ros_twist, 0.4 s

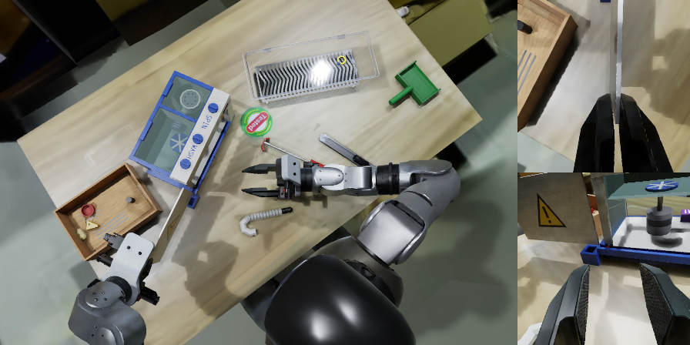R 234 -76 83, 76 64 -9, 63 -76 -16, 35. L 271 158 131, 11 -36 -93, -96 -27 -1, 3. Camera 149 -13 835, 10 -12 -99, -76 -65 0

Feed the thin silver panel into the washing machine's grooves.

right_twist: {linear: {x: 0.000, y: 0.000, z: 0.000}, angular: {x: 0.00, y: 0.00, z: 0.00}}
right_gripper: {position: 0.036}
left_twist: {linear: {x: -0.001, y: 0.002, z: 0.001}, angular: {x: 0.00, y: 0.00, z: 0.00}}
left_gripper: {position: 0.000}
